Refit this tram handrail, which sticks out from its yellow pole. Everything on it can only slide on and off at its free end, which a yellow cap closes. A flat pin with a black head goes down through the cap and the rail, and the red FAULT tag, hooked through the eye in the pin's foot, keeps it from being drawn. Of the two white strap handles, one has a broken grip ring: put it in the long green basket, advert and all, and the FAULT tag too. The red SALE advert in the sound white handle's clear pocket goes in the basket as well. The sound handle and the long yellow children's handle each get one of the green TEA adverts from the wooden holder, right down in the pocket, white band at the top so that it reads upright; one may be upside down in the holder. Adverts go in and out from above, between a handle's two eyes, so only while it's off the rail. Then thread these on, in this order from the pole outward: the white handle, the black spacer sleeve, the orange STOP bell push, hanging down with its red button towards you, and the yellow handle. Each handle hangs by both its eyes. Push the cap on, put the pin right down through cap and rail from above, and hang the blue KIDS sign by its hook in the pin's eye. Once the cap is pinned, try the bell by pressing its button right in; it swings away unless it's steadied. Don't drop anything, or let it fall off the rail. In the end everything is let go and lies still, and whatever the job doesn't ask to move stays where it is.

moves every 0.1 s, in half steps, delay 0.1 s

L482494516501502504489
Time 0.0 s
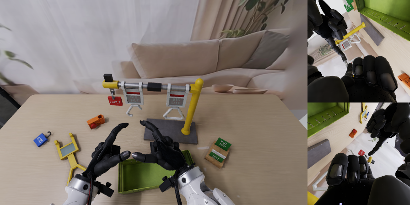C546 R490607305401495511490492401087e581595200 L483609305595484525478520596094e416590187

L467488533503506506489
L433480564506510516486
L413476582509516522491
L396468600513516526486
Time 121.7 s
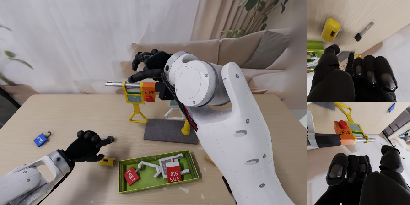C546 R487566343414550508491500400043e560589248 L448637314548588508524479595041e380557223

L452528477459478467500
L460524483468484477500e498502483
L468520486478488485500e499504487
L482510495488492492500
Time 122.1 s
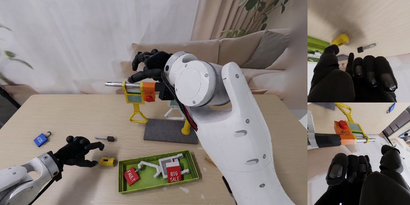C546 R487566343414550508491500400043e560589248 L442641311563577495510498599042e379556221

L489506497
L492502500
L493500501
L494500500
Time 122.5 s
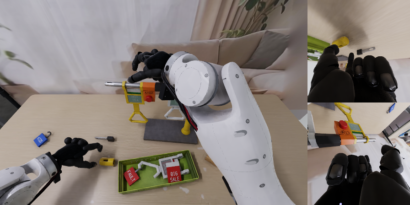C546 R487566343414550508491500400043e560589248 L441642310564577494509500600042e379557220

L493500501
L496500501
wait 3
L513518499500498500500
L528536498500496500500
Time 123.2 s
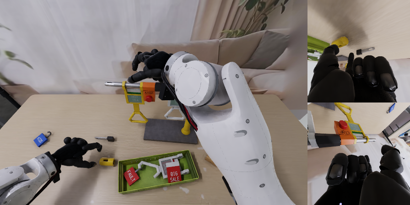C546 R487566343414550508491500400043e560589248 L441642311564577495509500600042e380558220

L534542496
L530540494499496499500
L523534495
L523532495
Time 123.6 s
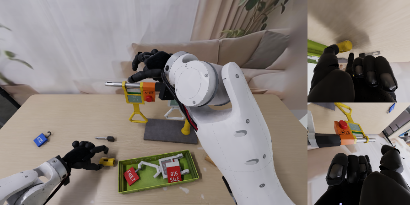C546 R487566343414550508491500400043e560589248 L448650310564576496506500600042e383563222

L513520496501500501480
L504508499501500501480
L499502499500500500467
L500502500500498500477
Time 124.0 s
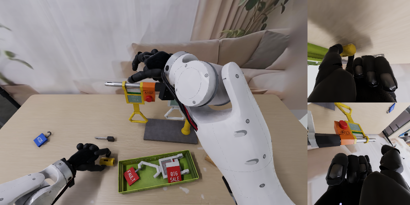C546 R487566343414550508491500400043e560589248 L449652310564576496507500600027e384565222

L500502500500498500478
L500502500500500500478
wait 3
L500480497
L500460497
L496422520
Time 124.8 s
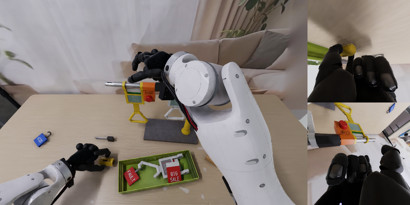C546 R487566343414550508491500400043e560589248 L449649309564576495507501600027e383563222

L491396543
L483380573
L481380585
L479378592
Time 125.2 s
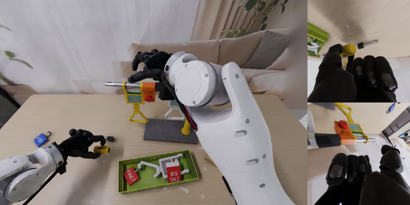C546 R487566343414550508491500400043e560589248 L446630319564576494506502600027e379556223

L477378594
L475380594
L477378594
L486378594
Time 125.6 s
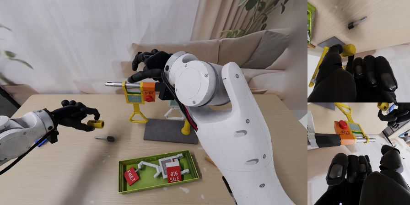C546 R487566343414550508491500400043e560589248 L441609336564577494506502600027e380553230

L491378594504502499490
L502388585504504499490
L511398577504504499490e534508564
L516424556e530508551
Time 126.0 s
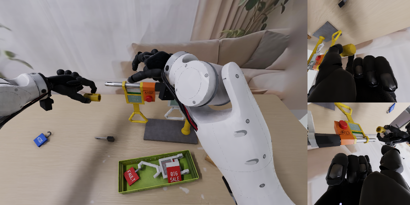C546 R487566343414550508491500400043e560589248 L441590352564577493508502600027e384553240

L514442542503504497490
L506468522
L502482509
L500492500
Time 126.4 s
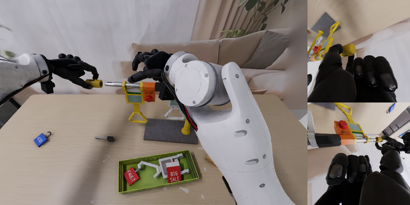C546 R487566343414550508491500400043e560589248 L442583357564576493510501600027e388553246

L500494500
L500494500
L501494499
L500494500
hold
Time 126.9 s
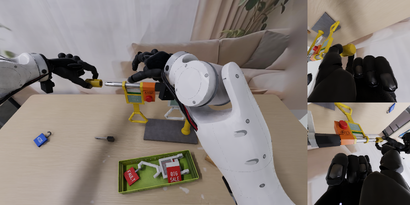C546 R487566343414550508491500400043e560589248 L442583357564576493510501600027e388553246

hold
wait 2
L506502497
L512502495500502497490
L522504494
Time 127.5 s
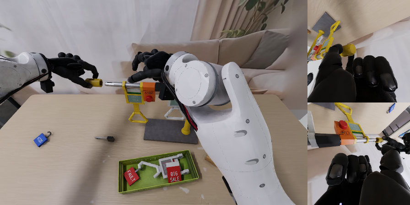C546 R487566343414550508491500400043e560589248 L443582357565576492511501599027e388553246

L527504497
L533502497
L531504499
L521506497
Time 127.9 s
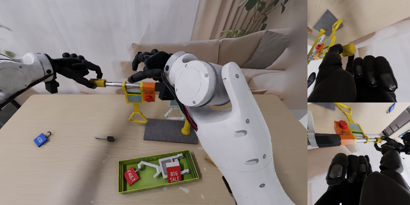C546 R487566343414550508491500400043e560589248 L448582356565576493511500599027e388554246

L514504498
L509502498
L507502499
L506502497
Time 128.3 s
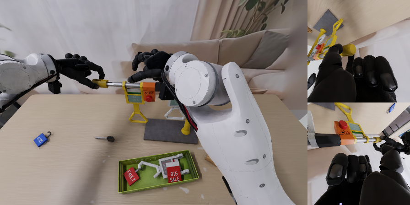C546 R487566343414550508491500400043e560589248 L449583356565576493511501599027e389555247

L504502499
L504502499
hold
hold
hold
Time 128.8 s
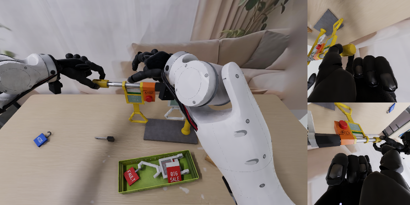C546 R487566343414550508491500400043e560589248 L450583356565575493511500599027e389555247

hold
L514500498
L530500497
L537500496
L537500496
L530500497
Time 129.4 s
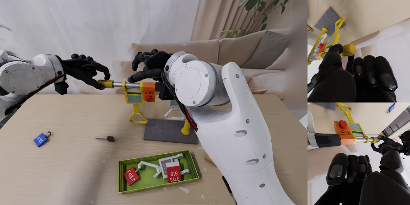C546 R487566343414550508491500400043e560589248 L456583355565575493511501599027e390556248

L527500497
L516500499
L506500500
hold
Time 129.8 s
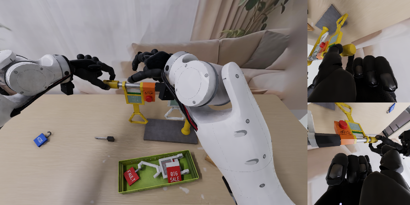C546 R487566343414550508491500400043e560589248 L460583355565575492511501599027e391556249

hold
L500500500500500500522
L500498500500500500522
L499498501500500500517
L491496502
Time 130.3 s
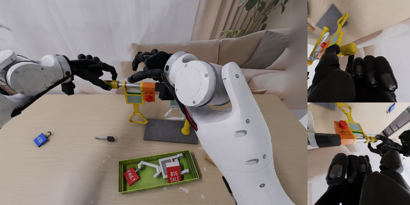C546 R487566343414550508491500400043e560589248 L461583355565575492512501599040e391556249

L474478505
L459460508
L431450498502498511500
L413454488503498521500
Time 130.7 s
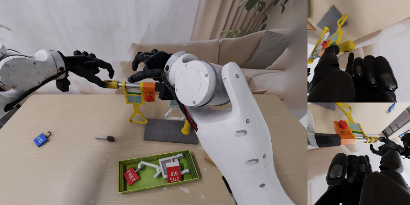C546 R487566343414550508491500400043e560589248 L454578354563577491511502599040e388553247

L404482463507498540500
L403510445509498554500
L436558439506498557496
L463592445505498555500
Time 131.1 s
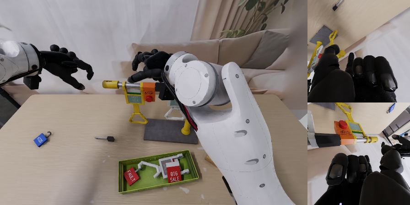C546 R487566343414550508491500400043e560589248 L437579346534594497509499600040e382548240

L504624453503502548500
L523634466502500541500
L544642474498500534500
L551642478499500531500
